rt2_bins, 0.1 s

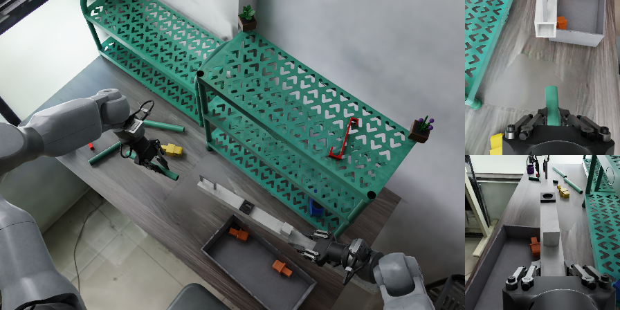R 496 10 157, -9 78 -62, 99 11 0, 34. L 435 437 127, 7 -48 -87, -99 -13 -1, 18. Camera 155 -40 1320, 34 27 -90, 62 -79 0

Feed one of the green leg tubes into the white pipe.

0 128 128 128 128 128 128 255 124 121 118 127 128 128 255
